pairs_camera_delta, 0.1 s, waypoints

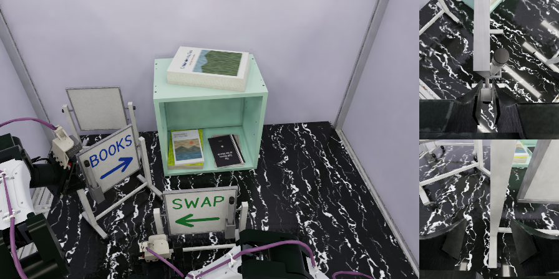R -140 300 909, -14 -61 78, 99 -9 10, 76. L -353 121 897, 58 1 81, 72 47 -51, 15. Camera 926, 0 -73 -68

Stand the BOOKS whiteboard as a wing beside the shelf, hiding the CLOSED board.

R: position x=+11 y=-10 z=-2 rotation rx=+0.4 ry=+2.5 rz=+0.2 grip=+1 | L: position x=+2 y=-8 z=-1 rotation rx=+1.4 ry=+1.7 rz=-1.5 grip=-15
